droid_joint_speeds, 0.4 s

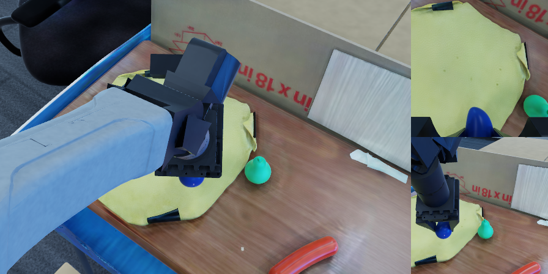R joints 8 70 41 -31 -13 -23, 253 57 60, 45 29 -84, 57 -82 2, 35. Camera 0 -162 591, 48 36 -80, 61 -80 0

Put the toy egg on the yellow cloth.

[0.83, 0.73, 0.59, 0.04, 0.37, 0.64, 1.00]
